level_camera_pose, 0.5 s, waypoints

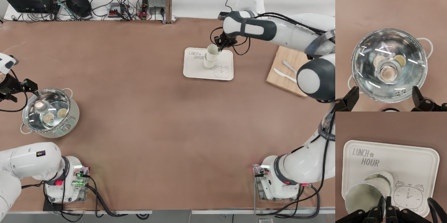R 288 910 717, -16 99 -2, 98 16 7, 3. L -626 795 372, -1 100 0, 94 1 35, 84. Camera 1068, -1 93 36, 100 1 0
R572727429484599498598516507003 L344699343499600500594501535084

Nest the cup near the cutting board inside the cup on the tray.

R571737431484599498598516507000
